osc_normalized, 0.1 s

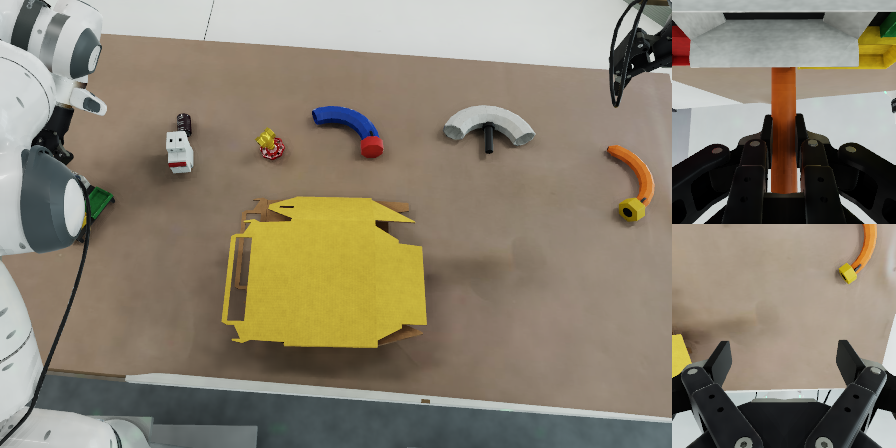R 528 -419 380, -1 -2 -100, -3 -100 2, 87. L 460 606 100, -77 31 -55, -37 -93 1, 19. Camera 8 1 965, 43 2 -90, 7 -100 2

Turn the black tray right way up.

[0.000, 0.000, 0.000, 0.000, 0.000, 0.000, -1.00, -0.001, -0.001, -0.002, 0.000, 0.000, 0.000, -0.11]
